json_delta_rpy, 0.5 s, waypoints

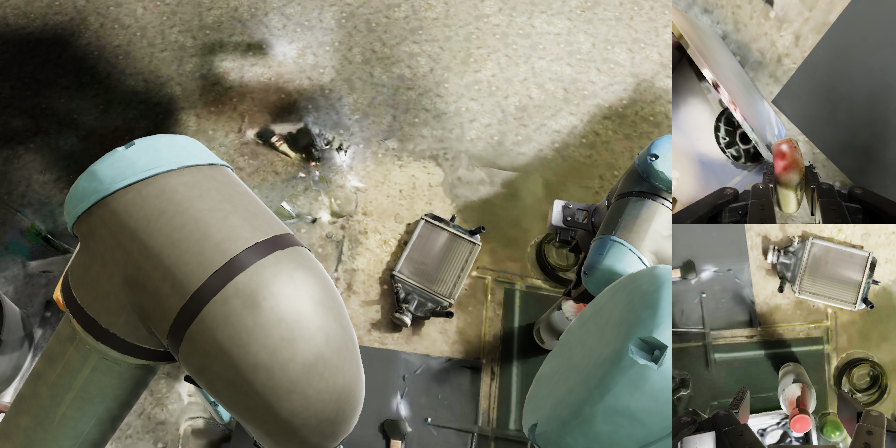R 587 -316 360, 0 1 -100, 100 -8 0, 73. L 423 180 176, 8 34 -94, -73 -62 -29, 27. Camera 182 -8 1219, 44 8 -89, 18 -98 0

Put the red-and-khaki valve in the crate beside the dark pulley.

{"right": {"position": {"x": 0.0, "y": 0.1, "z": 0.0}}, "left": {"position": {"x": 42.5, "y": 154.6, "z": 7.7}, "rotation": {"roll": -9.5, "pitch": 8.9, "yaw": 32.6}, "grip": 0.00}}
